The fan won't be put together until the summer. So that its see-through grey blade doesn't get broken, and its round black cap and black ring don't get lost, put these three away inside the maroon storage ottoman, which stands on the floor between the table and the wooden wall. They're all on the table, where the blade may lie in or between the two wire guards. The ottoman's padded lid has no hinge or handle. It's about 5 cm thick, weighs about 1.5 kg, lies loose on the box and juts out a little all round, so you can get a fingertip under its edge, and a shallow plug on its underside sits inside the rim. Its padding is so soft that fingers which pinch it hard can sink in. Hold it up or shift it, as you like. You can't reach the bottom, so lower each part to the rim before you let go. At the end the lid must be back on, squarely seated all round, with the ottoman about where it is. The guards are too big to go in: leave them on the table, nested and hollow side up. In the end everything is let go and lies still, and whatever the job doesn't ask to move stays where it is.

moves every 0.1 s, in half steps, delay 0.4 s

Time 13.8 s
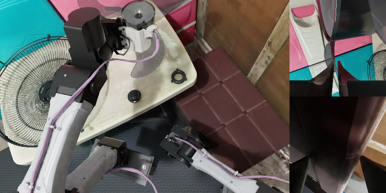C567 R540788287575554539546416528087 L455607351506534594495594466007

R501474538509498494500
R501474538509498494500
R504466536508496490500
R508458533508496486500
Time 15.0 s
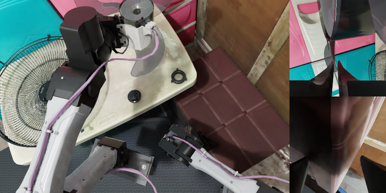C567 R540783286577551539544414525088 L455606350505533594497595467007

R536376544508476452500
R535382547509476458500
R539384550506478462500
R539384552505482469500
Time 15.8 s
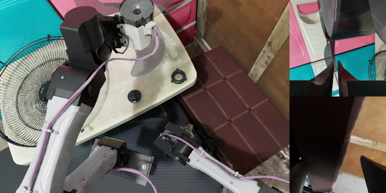C567 R546759287585527545519404521088 L455606351505533594497594467007

R522438543493486483488
R519442541495486483488
R519444539495486485488
R519444539495488485488
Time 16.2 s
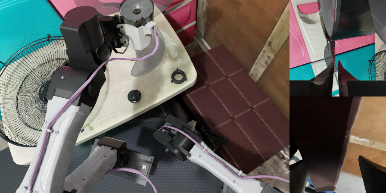C567 R548753288585529545523405519076 L455606351505533594497594467007

R519442539496490487488
R519440539496490489488
R526420544493492495488
R533400551492492501488
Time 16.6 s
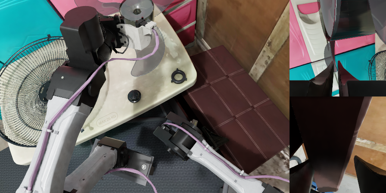C567 R549752289583533545526406520062 L455606351505533594497594467007

R547372559487494506488
R554356566485494507488
R557352573483494509488
R558356575484492513494
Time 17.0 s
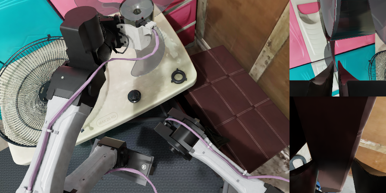C567 R551750289580540544535409521052 L455606351505533594497594467007

R560360579484490515494
R564366578487490517494
R571374579489488518504
R573380583492488522500
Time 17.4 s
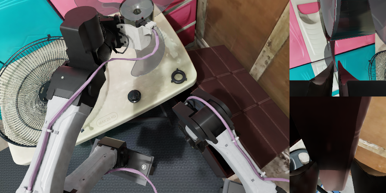C567 R559736293573557537551418525049 L455606351505533594497594467007

R578386584492488524500
R580390588492488526500
R570402585496488523500
R558418577501488518500
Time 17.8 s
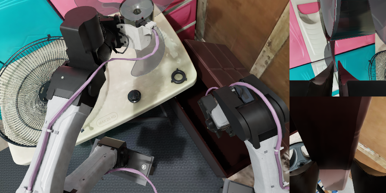C567 R571720301560575527567434534049 L455606351505533594497594467007

R547430569506490511500
R538436566508490509500
R533440563508490509500
R528442558509490507500
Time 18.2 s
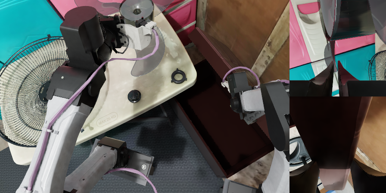C567 R582712307548585520576448540049 L455606351505533594497594467007

R526444558511490506500
R524444557511490504500
R526444558511490504500
R526444558513492504500
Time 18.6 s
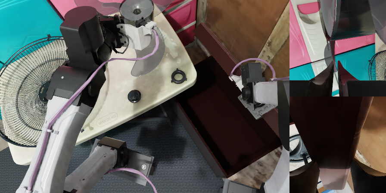C567 R586710310543589516578454542049 L455606351505533594497594467007

R526444558513492504500
R522446555513492502500
R517448554514492502500
R515450552516492499500
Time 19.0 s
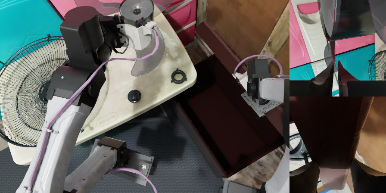C567 R587709311541590515580457543049 L455606351505533594497594467007

R513450551516492497500
R513450551516492497500
R513450551516492497500
R513450551516492497500
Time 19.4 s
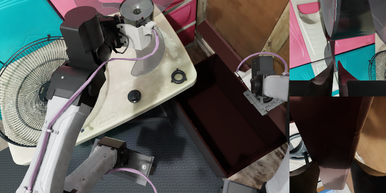C567 R589708311538591514580459543049 L455606351505533594497594467007

R515450550516492497500
R513452551514492498500
R510456547514494498500
R509458541516496497500
R509460539515496495500
R509460539515496495500
R511462539515496495500
R510462537513496496500
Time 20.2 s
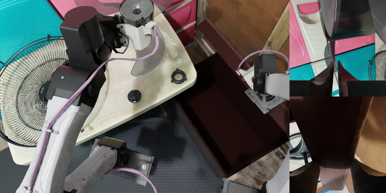C567 R590707312537592514580460544049 L455606351505533594497594467007

R507470527511498496500 L503508495496502503495
R505480519508498497500 L508518490493504505495
R504490510504500499500 L521538480486510511495
R500500500500500500500 L529558469479514518495
L536572459475518521495
L534578451474518523495
L525566459479514520495
L525564459479516522495
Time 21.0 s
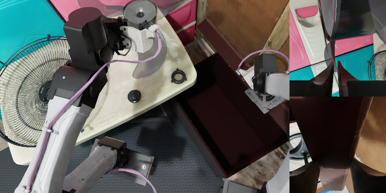C567 R589707312537592515580460544049 L458609349508538592492592462007

L527568455480518524495
L523564457481516521495
L525564455481518521495
L526564451481520521495
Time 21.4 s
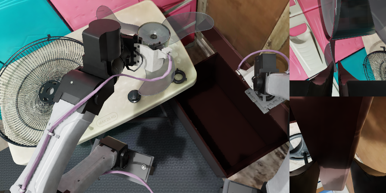C567 R589707312537592515581460544049 L465618343514549586480586454007

L523560455483518519495
L525560455483520521495
L528562450483522521495
L525560455483520519495
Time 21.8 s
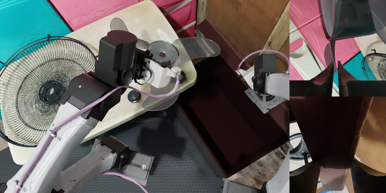C567 R589707312537592515581461544049 L472627336519560578464578449007

L527562455485520517495
L533562454485520517495
L533566454482520515495
L535568455480518514495
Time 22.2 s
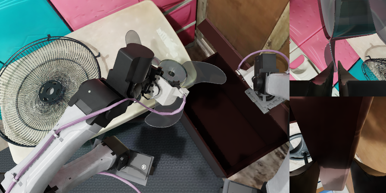C567 R589707313537592515581461544049 L478633330523567571452571449007

L539572455479518510495
L544574452479520510495
L548574451478520504495
L555570454478518500495
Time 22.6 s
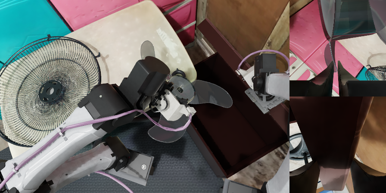C567 R589707313537592515581461544049 L486639323528572564441566453007

L553568454475518498495
L555572454475516496495
L557574454473516495495
L553572454473514497495
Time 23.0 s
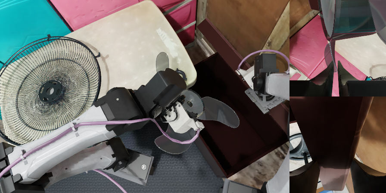C567 R589707313537592515581461544049 L497648317535577554434561456007

L551576455471512497495
L551576457471512495495
L549578457471510495495
L546584460471508497495
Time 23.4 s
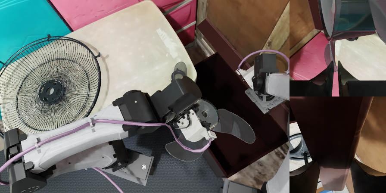C567 R589707313537592515581461544049 L507654312542579545433561457007

L544590462471506499495
L539590465473506499495
L529598471474502502495
L525602477476500504495
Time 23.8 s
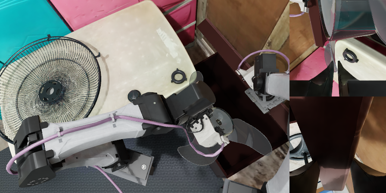C567 R589707313537592515581461544049 L520663308551579534435561455007

L517602481477498508495
L504604487482496511495
L497604494486494513495
L490604500488492512495
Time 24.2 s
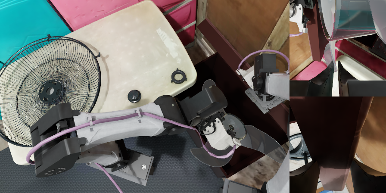C567 R589707313537592515581461544049 L529674307554579527437560451007

L479606508491490516495
L472606515493488517495
L467606522495486519495
L460602529499482520495
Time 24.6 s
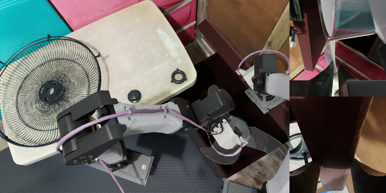C567 R589707313537592515581461544049 L534687308552581525437557447007

L459598535503480518495
L464592539507480517495
L469564530504486513495
L473560533506486511495
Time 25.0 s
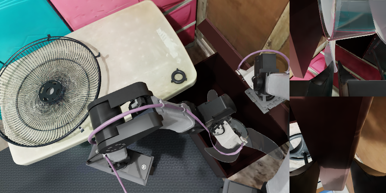C567 R589707313537592515581461544049 L534702311546585527436553444007

L483560540509486507495
L479576544510484510495
L471586542513482514495
L473586543514484510495
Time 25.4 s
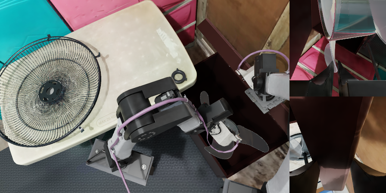C567 R589707313537592515581461544049 L531714314539586532436551442007

L477578543514484508495
L479578542515484505495
L481580544517484505495
L481580540517486503495
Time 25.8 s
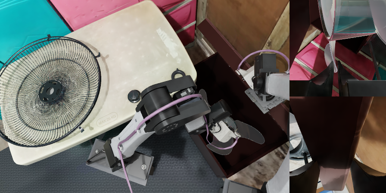C567 R589707313537592515581461544049 L531727321536584542440555442007

L476582539519486503495
L478584538520486501495
L478584538520486501495
L474584537522486498495
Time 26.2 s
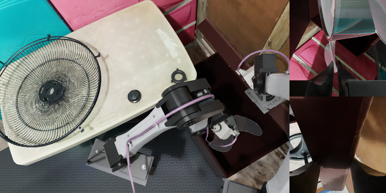C567 R589707313537592515581461544049 L533739327535578551445561444007

L472584537522486496495
L471572533518486499495
L473574529514488502495
L481576530514488500495
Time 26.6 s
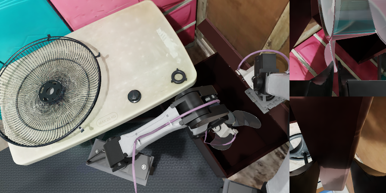C567 R589707313537592515581461544049 L535752332538569562452572449007

L482558525510490500495
L483564521505492505495
L492570522503494508495
L493554517501496506495
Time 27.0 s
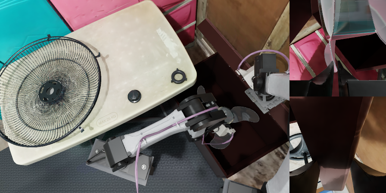C567 R589707313537592515581461544049 L536763336538562569458578453007

L482550513499496508495
L482552511498496511495
L482546511497496509495
L477534508497496509495
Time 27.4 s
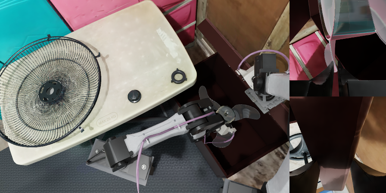C567 R589707313537592515581461544049 L539773339539558572462581456007

L472524505497496509495
L472518505499496508495
L472516505499496508540
L472518503497496509540
